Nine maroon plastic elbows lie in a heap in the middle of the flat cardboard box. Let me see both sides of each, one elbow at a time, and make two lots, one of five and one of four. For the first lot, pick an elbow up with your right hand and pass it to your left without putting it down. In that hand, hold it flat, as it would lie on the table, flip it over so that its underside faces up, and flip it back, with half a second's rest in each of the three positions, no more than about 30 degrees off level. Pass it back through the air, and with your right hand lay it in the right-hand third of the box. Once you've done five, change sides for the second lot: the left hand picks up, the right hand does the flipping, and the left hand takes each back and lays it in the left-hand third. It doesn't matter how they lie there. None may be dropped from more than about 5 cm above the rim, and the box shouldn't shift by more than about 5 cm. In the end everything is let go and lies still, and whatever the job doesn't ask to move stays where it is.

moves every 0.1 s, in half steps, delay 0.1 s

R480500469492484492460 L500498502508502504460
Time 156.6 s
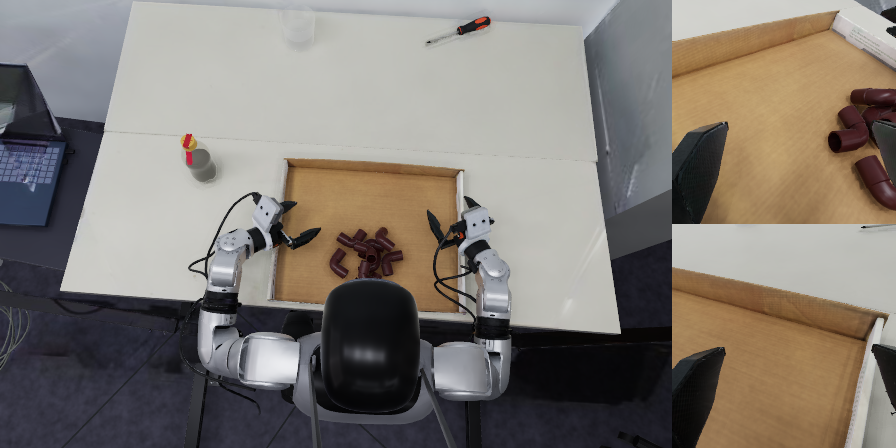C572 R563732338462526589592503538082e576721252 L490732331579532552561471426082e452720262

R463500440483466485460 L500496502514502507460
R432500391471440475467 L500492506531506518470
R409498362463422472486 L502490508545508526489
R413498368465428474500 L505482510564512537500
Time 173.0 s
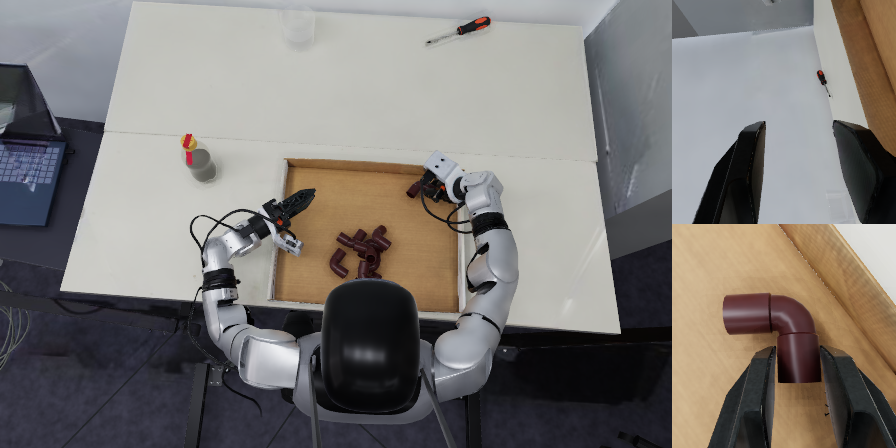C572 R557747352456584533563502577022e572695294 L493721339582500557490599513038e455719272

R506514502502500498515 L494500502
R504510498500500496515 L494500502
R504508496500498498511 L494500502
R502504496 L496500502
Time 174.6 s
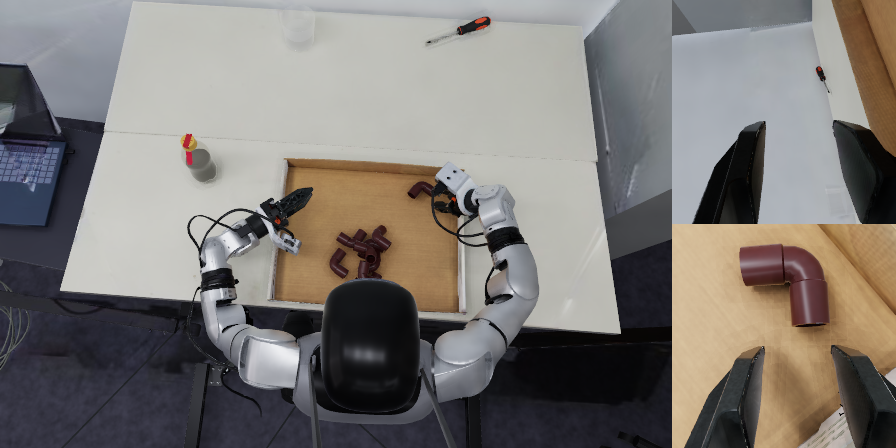C572 R562746344456582535565503576035e582696284 L492721339581501558490599513038e455719272

R401444359525496557500
R397432367531498558500
R415432404530498547500
R437438435528500537500
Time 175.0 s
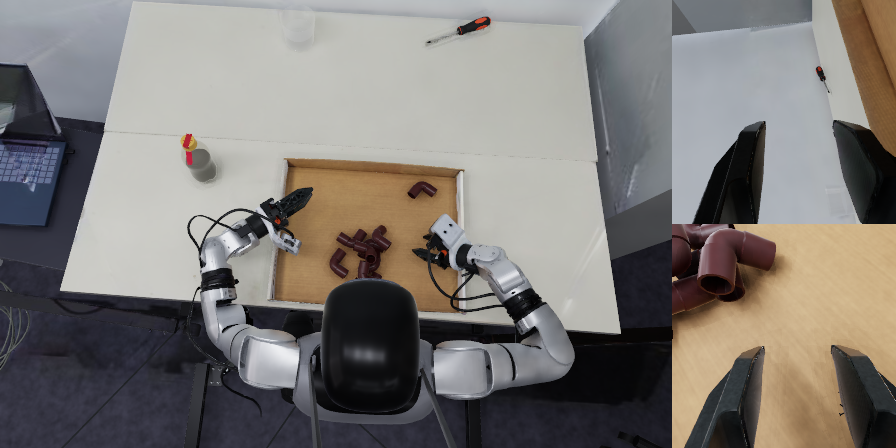C572 R546742314432561542562518576035e593699259 L492721339581501558490599513038e455719272

R467456476521500521500e498506456
R488476493510500509500
R498486504506500502500
R500494500
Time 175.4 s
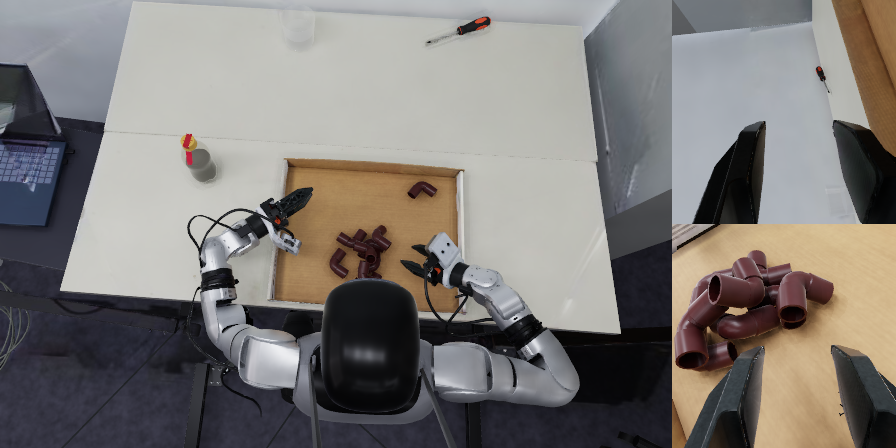C572 R542737311427551546561517577035e594700251 L492721339581501558490599513038e455719272

hold
hold
hold
hold
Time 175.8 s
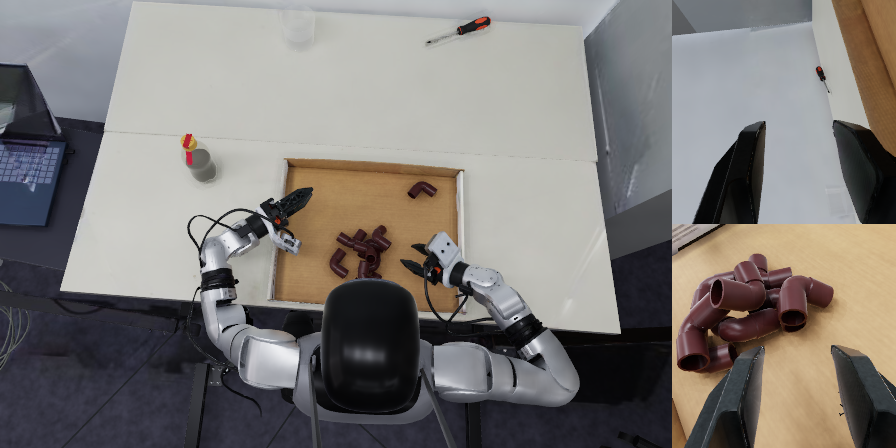C572 R542736311427550547561516578035e594700251 L492721339581501558490599513038e455719272

hold
hold
R494506502
R486508507500502500500
R471518514
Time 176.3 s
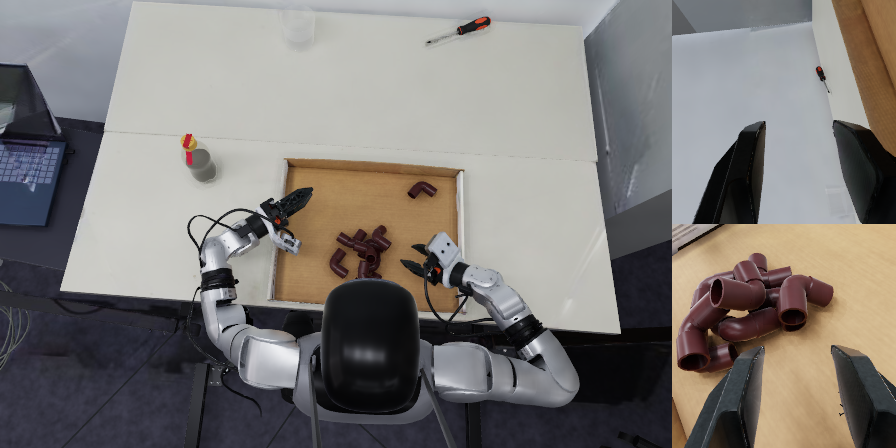C572 R542736312427550547561516577035e593700251 L492721339581501558490599513038e455719272

R461526520498504500500
R455534522
R457540522
R463536520
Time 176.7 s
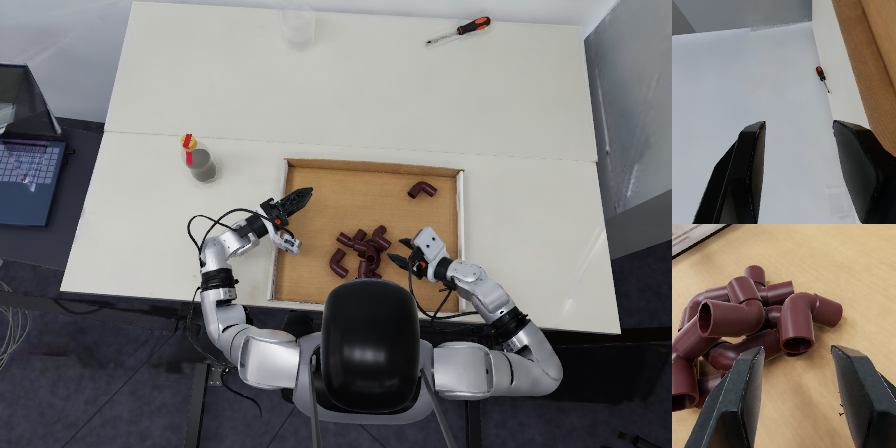C572 R534740316428549549563516576035e590707256 L492721339581501558490599513038e455719272

R469530518
R480520509498498498475
R488512503498498500474
R494504500500498500484
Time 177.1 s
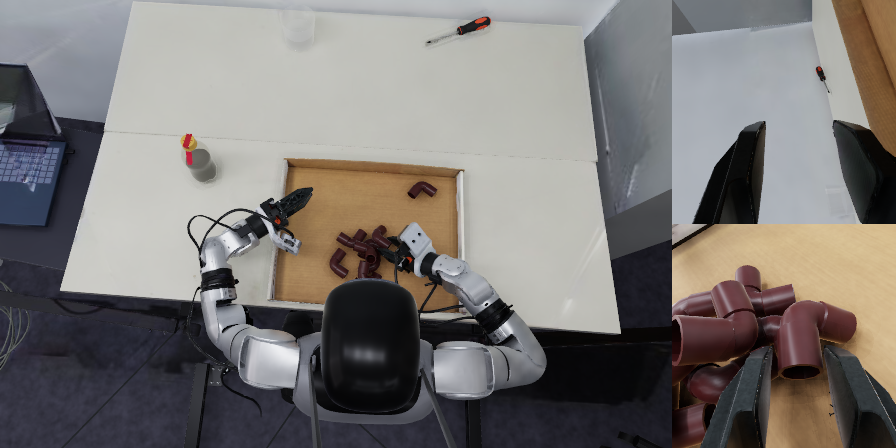C572 R530744319428550548563517576022e587711260 L492721339581501558490599513038e455719272

R496504498500498500489
R496498498500498500489 L510500493494504496500
R494494498500498500489 L521500489488508493500
R479456511515486487490 L539500480477514487500
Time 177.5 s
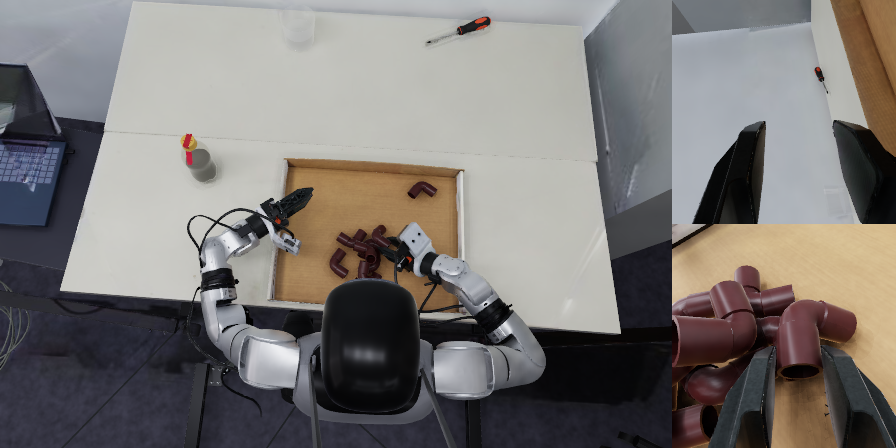C572 R530744319428550548563516576022e587710261 L493721339582501558491599511038e455719272

R461418526535472474490 L551500475471520483500
R440390537554456461490 L555498473469522480500
R432392542564448451490 L553500473471522481500
R446428535554458457490 L541502478477516485500
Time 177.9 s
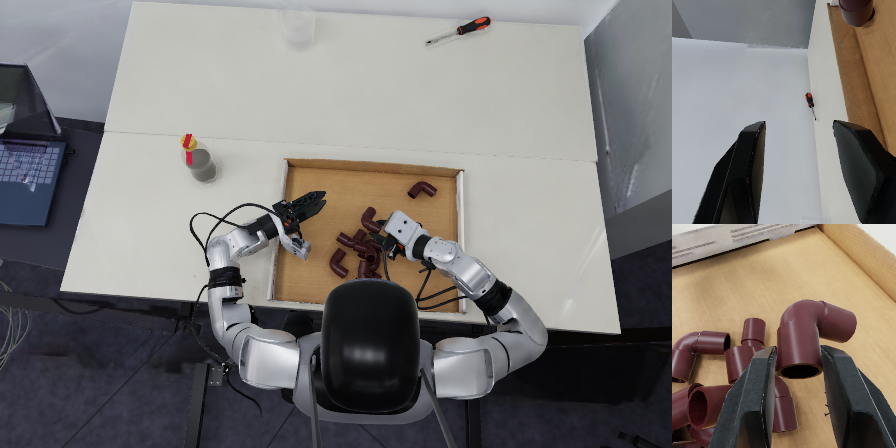C572 R523729325427550547548488587022e586706271 L500721336587502550500600496038e457720273

R463462524538470466490 L531500482483512489500
R483492511519486483490 L518500491492506494500
R492494508510494492490 L510502493496504498500
R498498504 L506502496
